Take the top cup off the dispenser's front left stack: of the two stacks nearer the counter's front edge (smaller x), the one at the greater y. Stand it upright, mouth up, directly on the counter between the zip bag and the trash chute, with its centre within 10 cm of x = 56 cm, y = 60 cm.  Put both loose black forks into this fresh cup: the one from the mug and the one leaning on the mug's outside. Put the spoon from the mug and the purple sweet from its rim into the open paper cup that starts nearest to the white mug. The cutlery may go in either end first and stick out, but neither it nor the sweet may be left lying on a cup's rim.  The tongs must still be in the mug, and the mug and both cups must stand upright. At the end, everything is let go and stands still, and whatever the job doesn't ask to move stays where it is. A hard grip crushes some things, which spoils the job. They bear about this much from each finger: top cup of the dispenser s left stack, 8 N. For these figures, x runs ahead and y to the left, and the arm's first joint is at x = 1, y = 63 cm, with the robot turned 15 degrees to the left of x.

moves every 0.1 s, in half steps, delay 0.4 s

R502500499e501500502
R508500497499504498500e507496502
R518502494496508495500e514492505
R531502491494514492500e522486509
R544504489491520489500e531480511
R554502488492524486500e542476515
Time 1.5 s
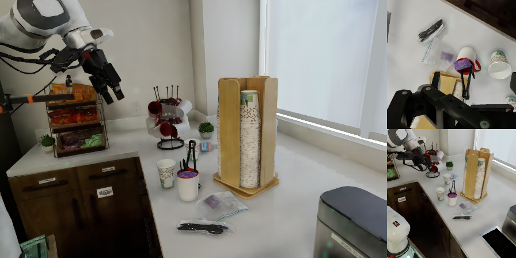C516 R441529421536593502435523572088e353478318

R564500491492526483500e555470518
R574496494491530479500e563468522
R582494498492532476500e570466529
R590494502492534470500e575464538
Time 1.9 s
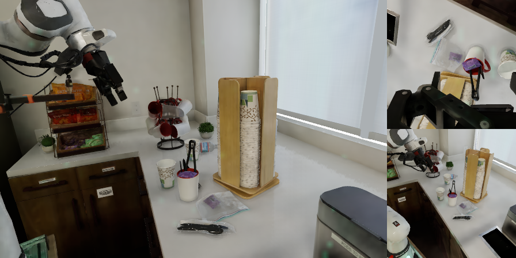C516 R444529419539592498439527575088e354477319

R598492505493534468500e580464545
R604490511493534462500e585466551
R607488518497534457500e587468557
R611486526499532453500e589472563
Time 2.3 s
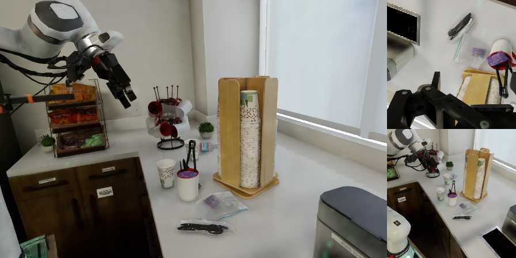C516 R454530416547587487454537581088e360474321

R611484533501530449500e588476568
R612482540504526446500e587482574
R609480550508522441500e585486578
R606478559511518439500e584492582
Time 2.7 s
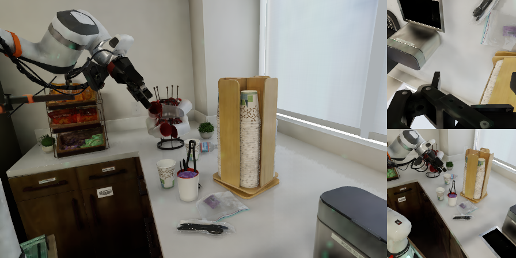C516 R471530416562574475479547586088e371469328

R601478571514512439500e579498586
R594478582516506439500e576502588
R588478591518500438500e570508590
R579480599521494439500e565512591
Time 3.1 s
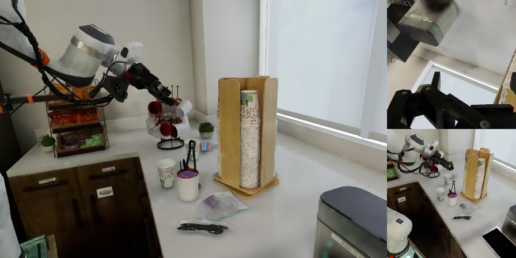C516 R487529421578555469502547588088e382467337

R567484607523488442500e560518590
R555488611526484445500e553520588
R545488614525480448500e548524585
R535492614525476453500e541526582
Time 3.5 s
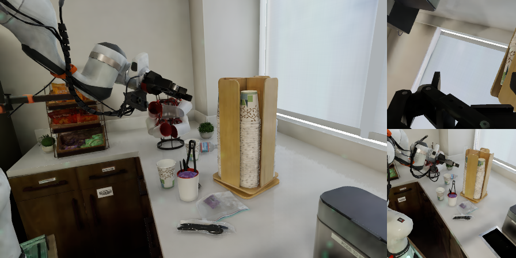C516 R501527432591531473516536592088e392466348

R527494613524474456500e537528578
R517496608523472462500e531528572
R511498603522472466500e526528566
R505500592518474471500e521526560
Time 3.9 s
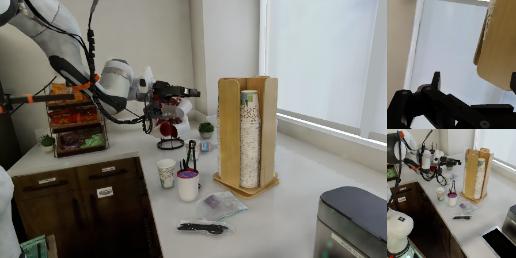C516 R508527448599508485513520597088e399469359

R502500582516476475500e516524553
R500498568514480479500e511522544
R499496554512484483500e510518535
R501492537507490487500e507514525
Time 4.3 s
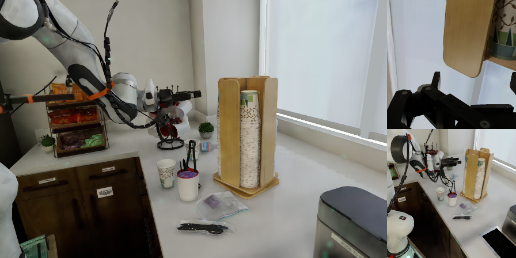C516 R510529463600491501499508600088e403472368

R503488523505494491500e503510518
R505484514504498492500
R505484509502500493500
R503484508502500493500
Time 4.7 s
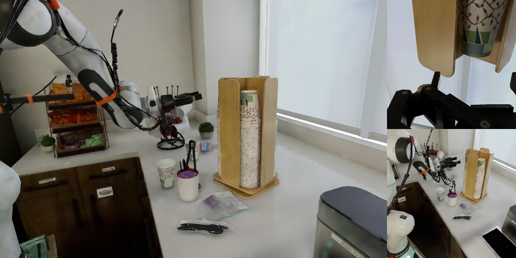C516 R509531472598484511490502599088e405475373

R503486508502500493500
R503490508
R504494505
hold
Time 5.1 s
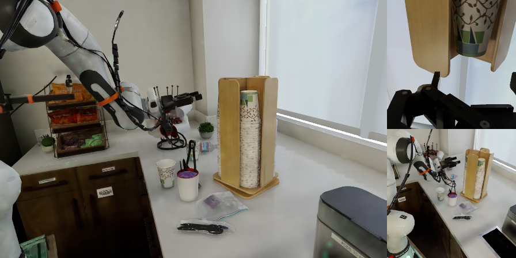C516 R509531474598482513487501599088e405475375

hold
hold
hold
hold
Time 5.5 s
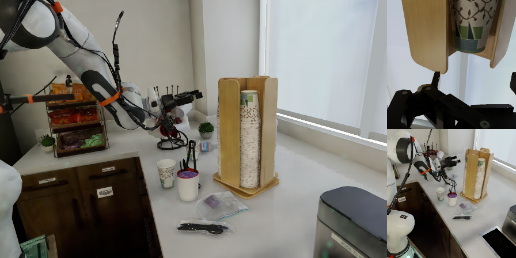C516 R510529475597480512487500599088e405476376

R514498502500502500466
R530496507500506500466
R546494510498508501469
R555496513498510501479
R559500515497512502489
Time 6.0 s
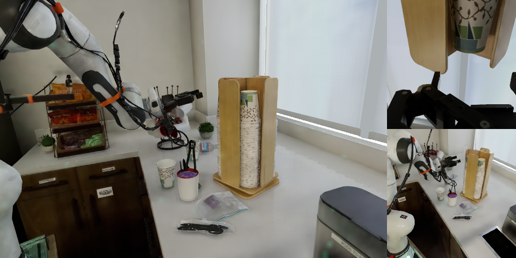C516 R510529475597479512487500599086e406476376

R561502514496512505500
R560506512496510505500
R557508509496508508500
R556512507496504508500
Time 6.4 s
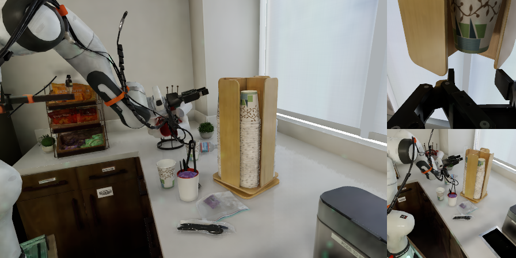C516 R515527476597477509490499599054e407478379

R555512506495502509500
R548512506495502509500
R539510508495500509500
R532510506496500508500
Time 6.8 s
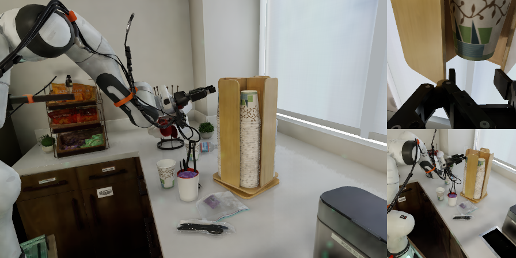C516 R522526477597475506494498600053e410481382

R531510504496500508500
R527510502495500506500
R526510500495500506500
R521510501495500506500
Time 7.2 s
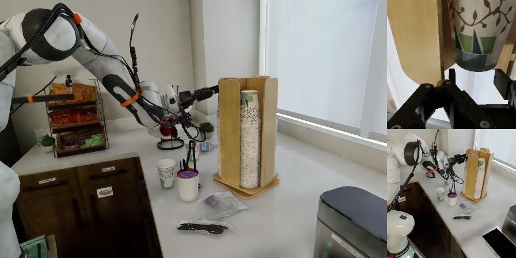C516 R528526478597476505495498600053e412483384

R518512501495500506500
R516516501495500506500
R514520502495500506500
R513522500496500508500
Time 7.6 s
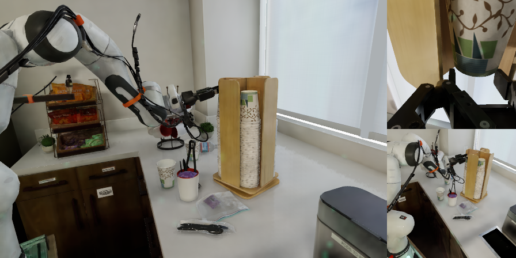C516 R530526478597476504495498600053e413483385

R513524500496498508500
R513524500496498508500
R513524500498498507500
R513524500498498507500
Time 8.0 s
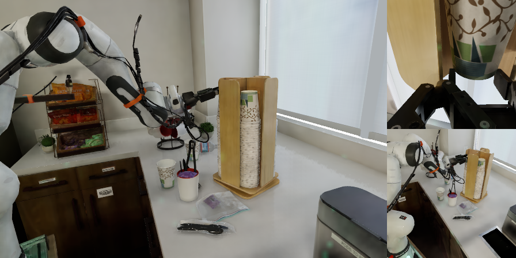C516 R530528478597476504495499600053e413484386

R513526500498498507500
R513524500498498507500
R513524500498498507500
R513524500498498507500
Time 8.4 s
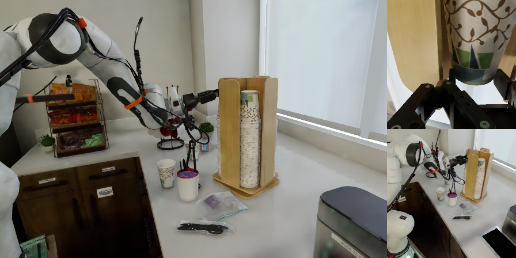C516 R531529478597476504495500600053e414485386

R513522500498498507500
R513522500498500507500
R512522499499500506500
R512520499499500506500
R512520499499500506500
R512520499499500506500
R512524499499500506500
R512528499499500506500
R512528499499500506500
R512528499499500506500
R512528499499500506500
R512528499499500506500
R512528499499500506500
R512528499499500506500
R512526499499500506500
R512528499499500506500
R510518500499500506500
R507508500499500506500
R504500499499500506500
R501492502499500506500
R500482500499500506500
R497472500499500506500
R497458500499500506500
R496442501499500506500
R494424499498500507500
R494414499498500507500
R493406498498500507500
R490404497498500507500
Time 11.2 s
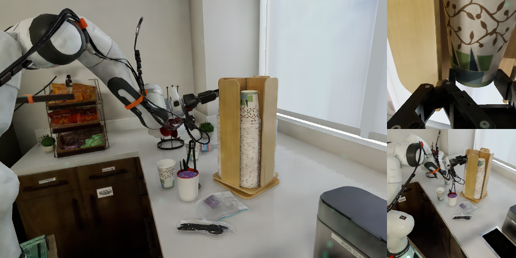C516 R531529479597476505495500600054e414484386

R489400496498500507500
R490396493498500507500
R491392492498502507500
R491388492498502507500
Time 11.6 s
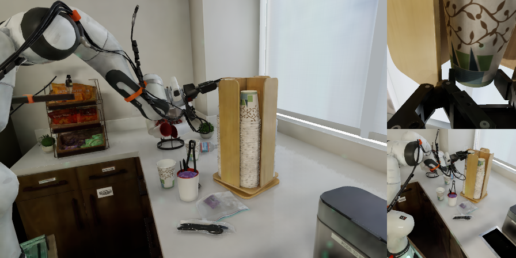C516 R532518479597476505495500600054e413482383

R491388492498502507500
R492388493498500507500
R492422493498500507500
R492454493498500507500
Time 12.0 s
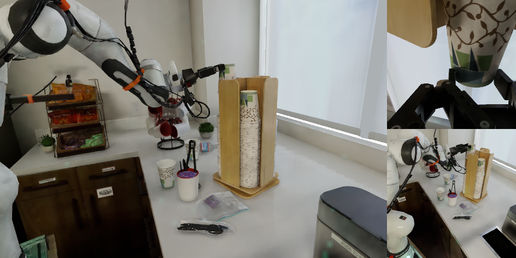C516 R531503479597476505494499600054e411479379

R492482493496500508500
R492494496496502508500
R492496496498502507500
R492492496
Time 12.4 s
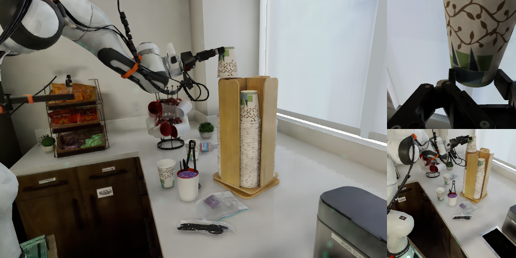C516 R531488479597476505494499600054e410477375

R494492495
R496494495
R499498496
hold
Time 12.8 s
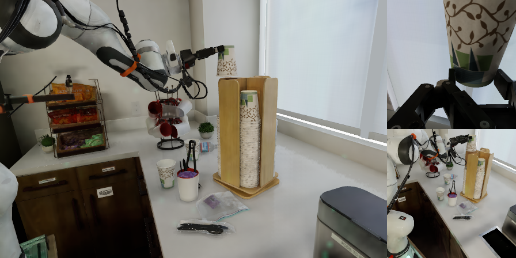C516 R531488479597478505495500600054e410476375

R499504498
R499506498
R499506498
R471504472474506505500
